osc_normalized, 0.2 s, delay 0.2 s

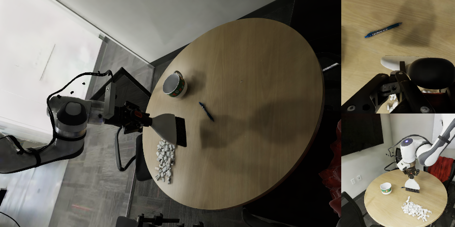R 578 26 254, 12 -38 -92, -97 -26 -3, 39. Camera 282 -629 757, 38 67 -64, 12 -72 -68

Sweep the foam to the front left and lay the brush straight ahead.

[-0.027, 0.056, -0.060, 0.000, 0.005, -0.001, 1.00]
